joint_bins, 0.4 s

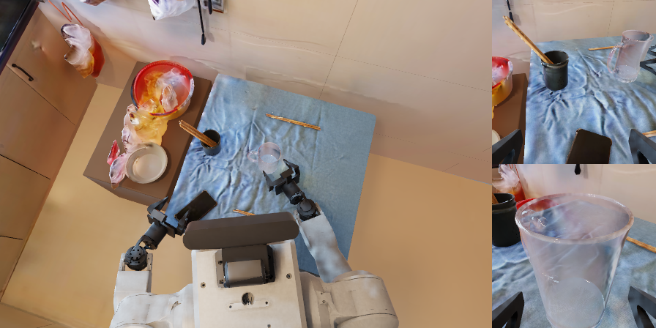R joints 24 -17 10 108 -9 -3 10, 467 -142 93, 89 41 -22, 42 -91 0, 89. L joints -47 20 11 -130 14 8 31, 332 219 196, 78 -56 -28, -59 -81 0, 88. Camera 78 -6 1330, 32 -2 -95, -10 -99 -1

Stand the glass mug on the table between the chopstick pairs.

135 126 125 133 127 129 129 255 128 128 128 128 128 128 128 255
